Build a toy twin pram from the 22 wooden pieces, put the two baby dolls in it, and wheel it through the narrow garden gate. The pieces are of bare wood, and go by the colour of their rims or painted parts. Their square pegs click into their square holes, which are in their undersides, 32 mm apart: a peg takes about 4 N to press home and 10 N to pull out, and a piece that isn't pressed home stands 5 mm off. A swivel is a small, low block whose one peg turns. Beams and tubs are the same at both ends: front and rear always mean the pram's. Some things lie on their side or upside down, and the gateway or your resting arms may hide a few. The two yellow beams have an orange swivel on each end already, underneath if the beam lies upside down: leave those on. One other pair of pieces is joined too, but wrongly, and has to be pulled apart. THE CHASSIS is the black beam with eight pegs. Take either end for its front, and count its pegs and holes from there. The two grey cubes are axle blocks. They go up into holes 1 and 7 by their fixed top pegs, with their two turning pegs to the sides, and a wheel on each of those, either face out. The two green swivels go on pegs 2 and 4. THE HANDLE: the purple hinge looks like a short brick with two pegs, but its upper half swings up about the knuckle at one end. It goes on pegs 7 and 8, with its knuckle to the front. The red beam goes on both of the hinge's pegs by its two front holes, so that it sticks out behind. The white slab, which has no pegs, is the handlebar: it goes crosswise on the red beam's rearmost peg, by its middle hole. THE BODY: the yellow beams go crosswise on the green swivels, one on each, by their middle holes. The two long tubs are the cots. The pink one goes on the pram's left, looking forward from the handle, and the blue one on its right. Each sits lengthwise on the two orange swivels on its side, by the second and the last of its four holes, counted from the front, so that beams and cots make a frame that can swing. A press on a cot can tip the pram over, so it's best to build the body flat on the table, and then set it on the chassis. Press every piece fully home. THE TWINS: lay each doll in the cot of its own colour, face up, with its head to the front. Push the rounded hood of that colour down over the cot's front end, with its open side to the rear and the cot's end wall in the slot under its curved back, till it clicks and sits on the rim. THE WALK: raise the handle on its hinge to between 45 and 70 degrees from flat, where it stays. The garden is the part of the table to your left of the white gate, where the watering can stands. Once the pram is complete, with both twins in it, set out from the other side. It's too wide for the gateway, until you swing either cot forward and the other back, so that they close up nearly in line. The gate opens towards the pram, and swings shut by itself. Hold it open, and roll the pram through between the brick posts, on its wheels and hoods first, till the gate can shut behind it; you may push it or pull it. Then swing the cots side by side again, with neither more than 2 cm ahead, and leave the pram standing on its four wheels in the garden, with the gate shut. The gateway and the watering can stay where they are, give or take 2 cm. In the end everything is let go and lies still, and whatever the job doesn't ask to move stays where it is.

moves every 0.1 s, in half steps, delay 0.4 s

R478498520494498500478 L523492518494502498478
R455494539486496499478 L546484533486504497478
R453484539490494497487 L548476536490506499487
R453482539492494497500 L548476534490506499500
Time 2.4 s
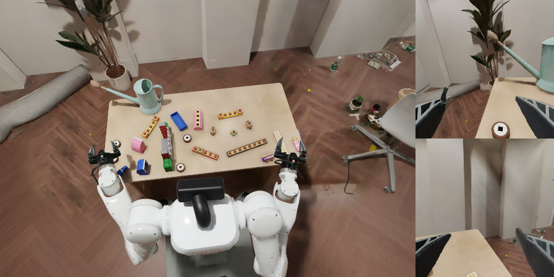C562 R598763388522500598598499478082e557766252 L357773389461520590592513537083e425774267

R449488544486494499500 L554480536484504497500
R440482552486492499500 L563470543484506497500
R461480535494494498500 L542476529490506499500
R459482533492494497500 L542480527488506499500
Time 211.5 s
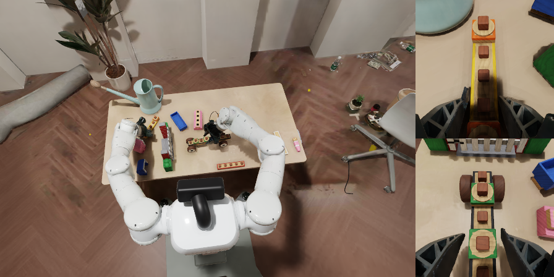C562 R491809413449586491482499598045e562726355 L400823435521587546591500458031e404733336

hold
hold
hold
hold
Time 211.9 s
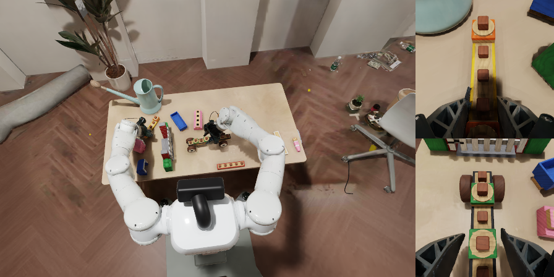C562 R491809413449586491482499598045e562726355 L400823435521587545591500458031e404733336

R500470500
R500440500
R502440502
R528454500504500494500
R553462492505500488500
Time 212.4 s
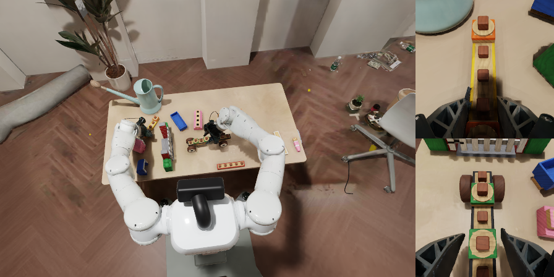C562 R491807413449586491482500598045e563725355 L399823435521587545591500458031e404733336

R557464494505500488500
R563476495505500490500
R571488491503500490500
R579494490503502488500
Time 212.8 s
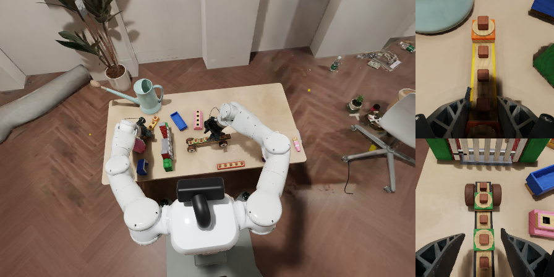C562 R493798412451587492482499598045e567720355 L399823435521587545591500458031e404733336

R579494490505502488500e548494473
R579494490505500488500e546498471
R577494488503502490500
R575496487503502490500
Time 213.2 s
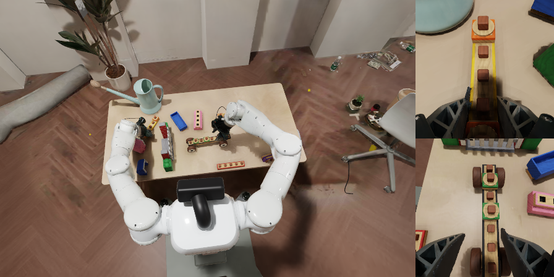C562 R508794411459591495482497598045e577716351 L399823435521587545591500458031e404733336

R577494490503500488500
R577494490503500488500
R577492490505502488500
R577494488505502488500
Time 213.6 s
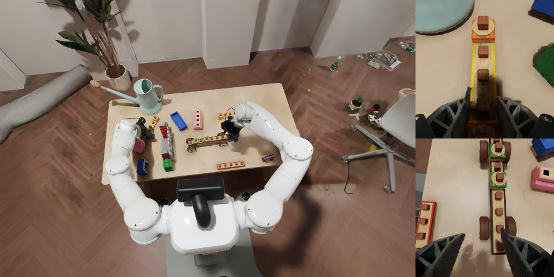C562 R523793409466594498482496598045e585714345 L399823435521587545591500458031e404733336

R577494488503500488500
R577494490503500490500
R577494490503502490500
R577494488503502488500
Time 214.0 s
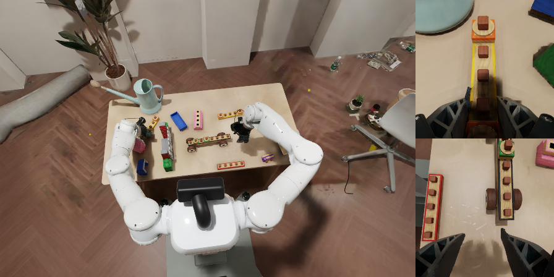C562 R538792407474597501482494598045e592711340 L399823435521587545591500458031e404733336

R575494487505500488500e527502464
R575492489505500488500e527504464
R575496487503502490500
R575496485503502490500
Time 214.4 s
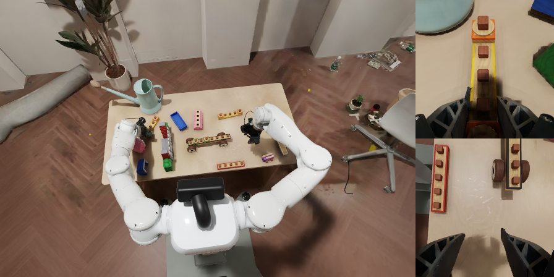C562 R553791405482598503482494598045e598710334 L399823435521587545591500458031e404733336

R575494487503502490500
R571494487503502490500
R567496489503502490500
R563496489503500490500
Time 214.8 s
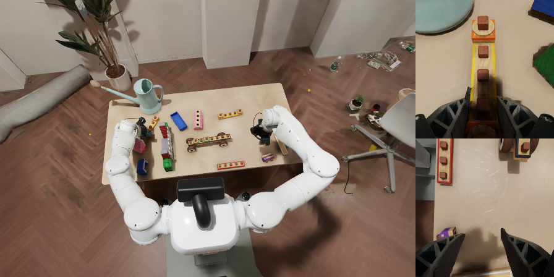C562 R568790403489599506481492598045e602710327 L399823435521587545591500458031e404733336

R537498493 L504470500
R512498495 L508440499500502500490
L508436503
L518442497502504498490
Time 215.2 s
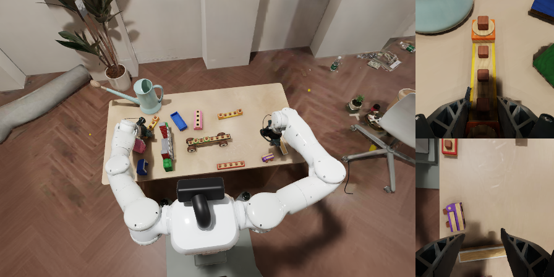C562 R582789402496600508481491598045e605709322 L399823435521587545591500458031e402732335

L529440492
L534430494502504500490
L526450498
L526450496500504500490
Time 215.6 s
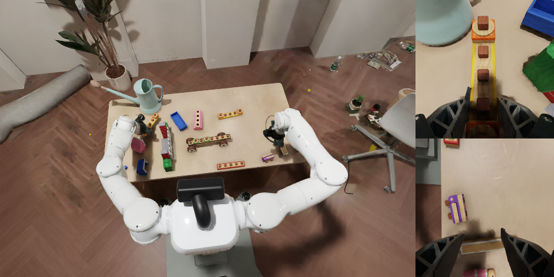C562 R583789401497600509481491598045e606709321 L401813434522587545590500457031e396728332

L527444492498504500490
L536428495
L522452496
L524452496502504500490
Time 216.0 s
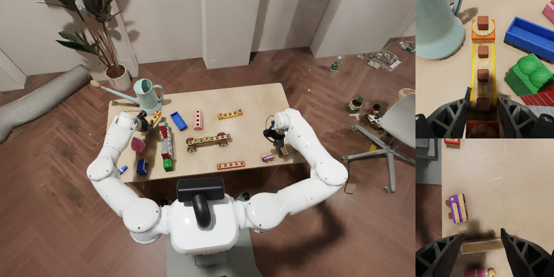C562 R583789401497600508481491598045e606709321 L407803433522587544589500455031e391723329

L527444492
L536428495502506500490
L524452496
L524452496
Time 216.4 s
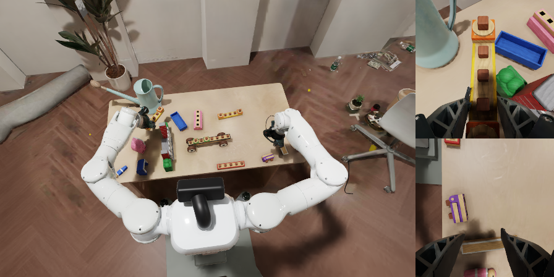C562 R583789401497600508481491598045e606709321 L412792431523587543588500453031e388719327

L527446490500502500490
L536428495
L522452496502504500490
L527454494
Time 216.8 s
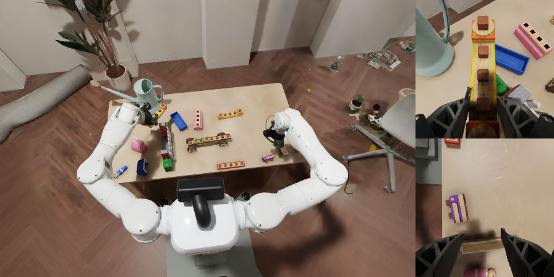C562 R583789401497600508481491598045e606709321 L418782430524587542587500451031e387716326

Re500488502 L533450488500504500490e500466502
Re500488502 L547436491e502444504
R500496504 L525460494
R498498504 L529466490500504504490
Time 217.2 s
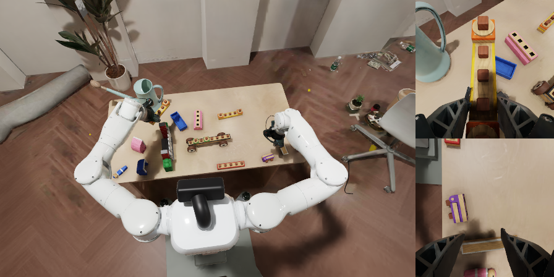C562 R583789401497600508481491598045e606709321 L423772429525587542586500449031e386713326

L543460485
L555446488500506500490
L533468490
L535472490500504502490
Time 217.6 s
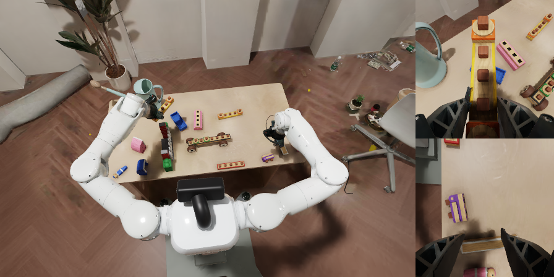C562 R583789401497600509481491598045e606707321 L431762427526587542585500447031e387704326

L547468485e514454505
L561458482500506502490
L537474489
L541480489
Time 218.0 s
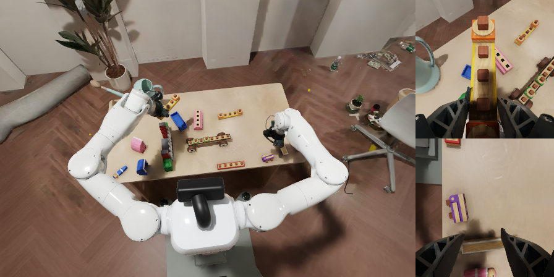C562 R583789401497600508481491598045e606707321 L440754425528587541583499445031e389696328

L553478486500504502490e520466507
L570472481502508502490
L543482487
L545488487
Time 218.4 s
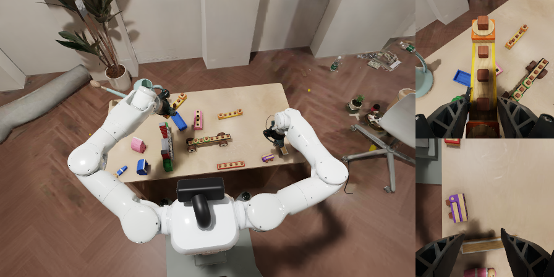C562 R583789401497600508481491598045e606707321 L449747423528587540583499444031e392689329

L559486486500504500490e529460508
L576482479500506500490e539450511
L543490487
L543498487500504502490
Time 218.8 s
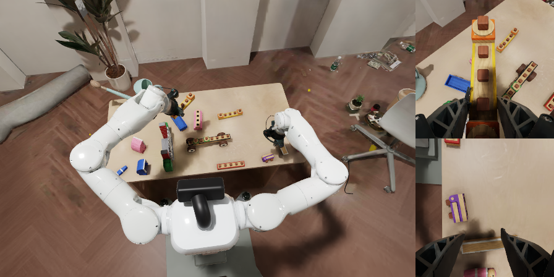C562 R583789401497600508481491598045e606707321 L459744420529587540581500441031e395685331

L557498486
L574496479500506500490e545460511
L551494486e538458503
L543502487
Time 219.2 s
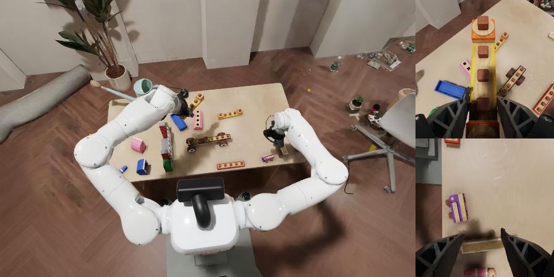C562 R583789401497600508481491598045e606707321 L472741417530587539579500439031e402677333

Re500488502 L555506486500502502490
Re500488502 L572506479500506502490
L549502488
L549506488500504500490
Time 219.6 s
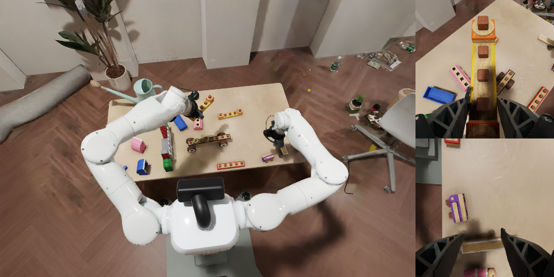C562 R583789401497600508481491598045e605707321 L484741414531587538578499438031e409672335

R500504496 L559510488e545482509
L572516481500506500490e553482512
L543510489
L541516489
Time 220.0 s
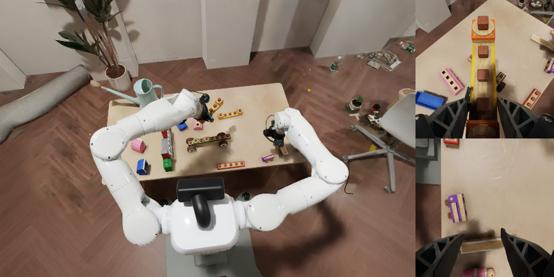C562 R583789401497600509481491598045e605706321 L495742411532587537576500435031e416670338

L553524488500502500490
L568532481500506500490
L545520489
L543522489
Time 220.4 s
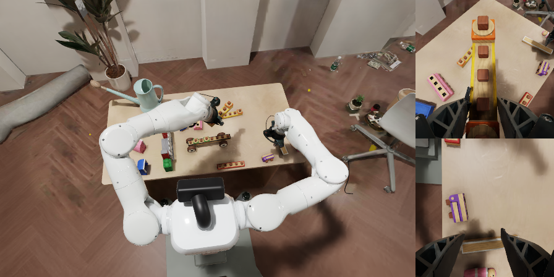C562 R583789401497600508481491598045e605706321 L506744408533587536575500433031e423668340

L551532490500502500490
L564542481500506500490
L541528489
L537530491500502500490
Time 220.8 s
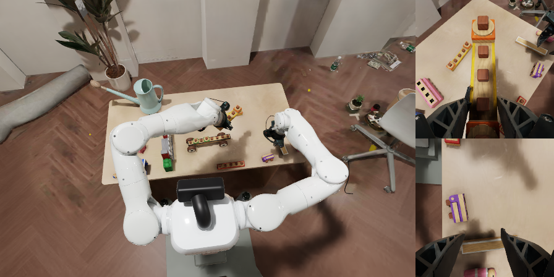C562 R583789401497600508481491598045e605706321 L517749406533587537573500432031e432670343

L543540493500502500490
L553552484498506500490
L535536492e523532516
L531540492e521536516
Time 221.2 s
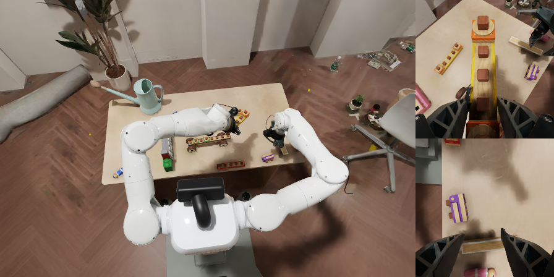C562 R583789401497600508481491598045e605706321 L527756403534587536572501430031e439674346

L537548493500502500490
L545560485
L529542492500502500490
L525544494500504500490
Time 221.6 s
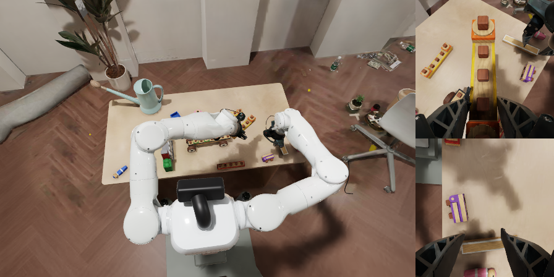C562 R583789401497600508481491598045e605706321 L535764401535587535570500429031e446680349

L530554496
L535568489500504500490e529562512
L523546494e513548509
L525544492
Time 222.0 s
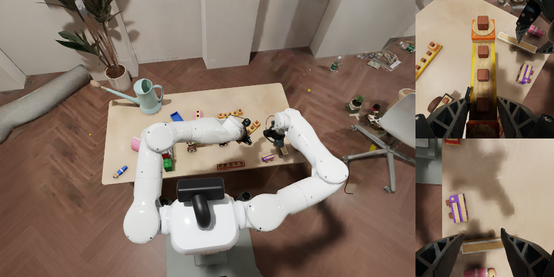C562 R583789401497600508481491598045e605706321 L542774399536587534568500426031e452687351

L532550494500502500490
L537566489498506500490
L522546496e516552501
Re498490502 L520546495e514558499
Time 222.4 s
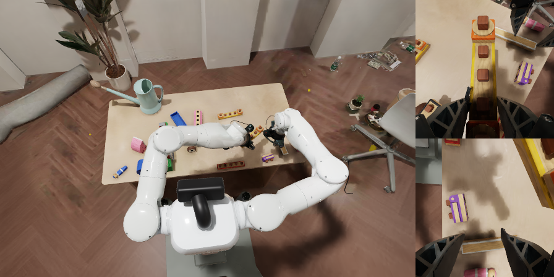C562 R583789401497600508481491598045e605706321 L548784398537586534567500425031e457696352

Re498490502 L531554492500502498490
R502496502 L537566489
L523546494
L518546497500502502490e517554489
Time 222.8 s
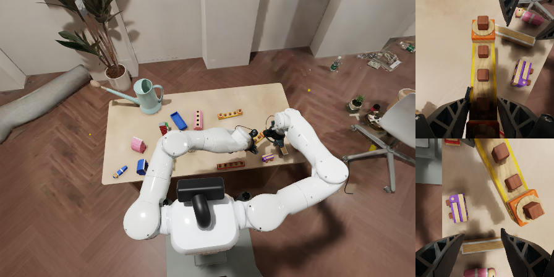C562 R583790401497600508482491598045e605706321 L554795397538587532564500423031e463705351

L520550499e519562485
L523554488496502498490
L521540493
L508528499
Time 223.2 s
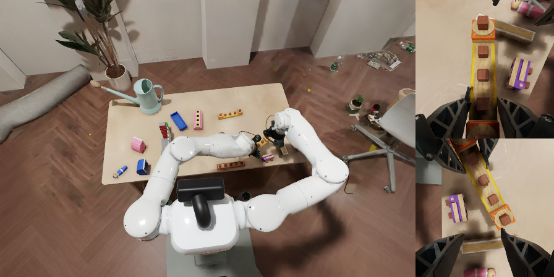C562 R583789401497600509481491598045e605705322 L559804395539586532562501422031e468713349

L504524500e505532490
L500524502e501534490
L500524496
L498518500
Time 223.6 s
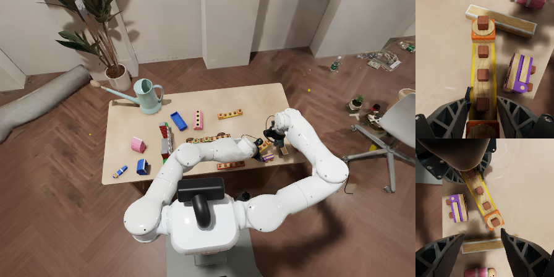C562 R583789401497600508481491598045e605705322 L563813394540586531561500421031e472722346

L500516500
L500518500
L500518500
L500516500e499524492
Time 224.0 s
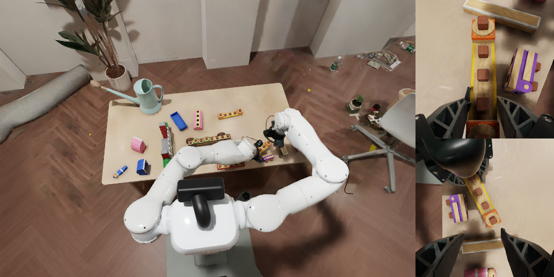C562 R583789401497600508481491598045e605705322 L563817394540586531561500421031e473727344

L500508500e494520496
L498504498
L496500502
L496502502
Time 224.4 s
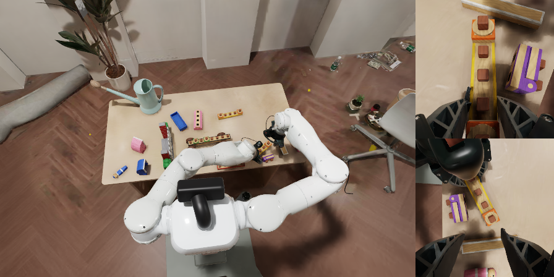C562 R583789401497600508481491598045e605705322 L563820394539586532560502420031e474729343

hold
hold
hold
L500506500
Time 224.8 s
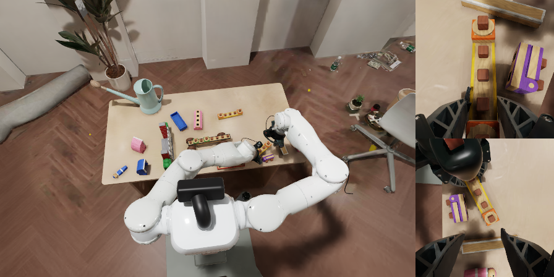C562 R583789401497600508481491598045e605705322 L564821394540586531561500421031e474731343

L500512500
L502512498
L502508498
L502504500
L502504500
L502506498e498516494
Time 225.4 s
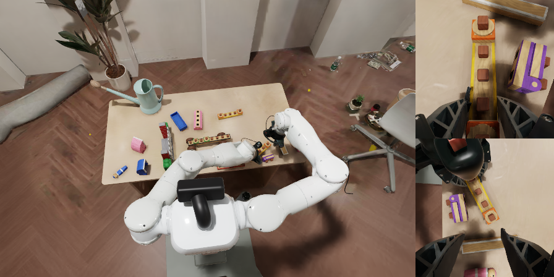C562 R583789401497600508481491598045e605705322 L563822394540587531561500421031e474732342

L502506498e496518494
L502506498
L500500500
L500500500
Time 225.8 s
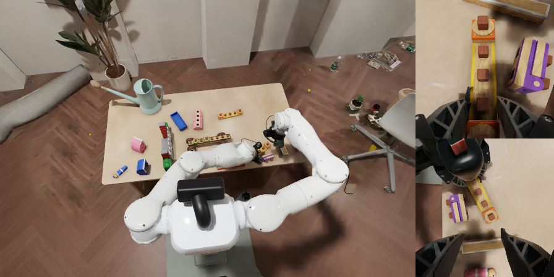C562 R583789401497600508481491598045e605705322 L563823394539586531561501420031e475733341

hold
hold
hold
L500500500500500500514
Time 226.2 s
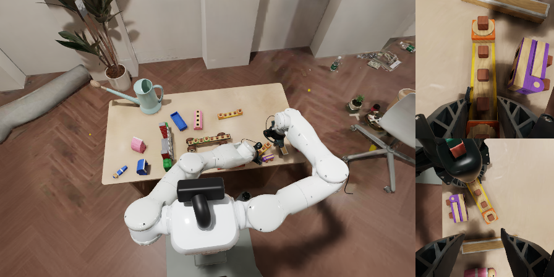C562 R583789401497600508481491598045e605705322 L564824394540586531561500421031e475735341

L500500500500500500508
L500500500500500500506
hold
hold
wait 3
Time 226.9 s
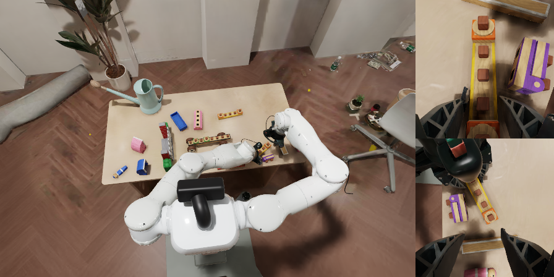C562 R583789401497600508481491598045e605705322 L564824394540586531561500421039e474734341

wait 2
L500470500
L500440498
L502442502
L494446504500494500500
L481438509498486504500
L483434511498486502500e475494512
L468452520498482502500e469504510
L448470524496478502500
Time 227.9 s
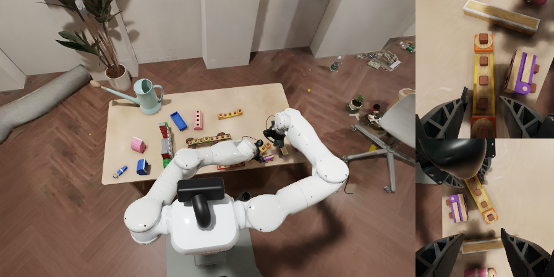C562 R583789401497600508481491598045e605705322 L562814394538587532563501422039e470731345

L438474530496478502500
L438476530498478502500
L438478532500476504500
L438482532500476504500
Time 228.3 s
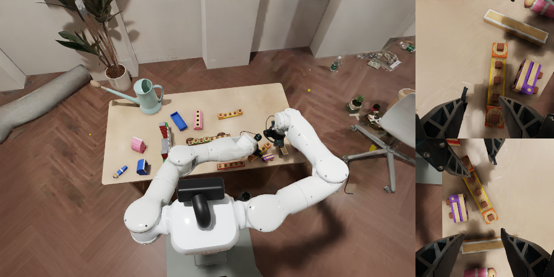C562 R583789401497600508481491598045e605705322 L555804398531589535573501431039e464730347

R487504515504510502476 L437484534500478502532
R474508532508520505476 L433486535502476502532
R465510536510522505485 L433488533502476502521
R465512536510522505500 L436490531502478502500
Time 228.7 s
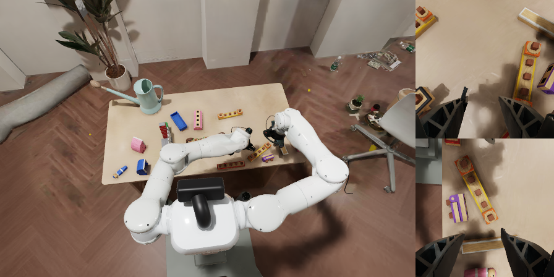C562 R583789401497600508481491598045e605705322 L544801403523590538582503443039e457730349

R465512536508522507500 L433492533502476502500
R467512536508522507500 L433492533502476502500
R467512536510522507500 L433494533504476502500
R465512536510522507500 L431496533504476502500
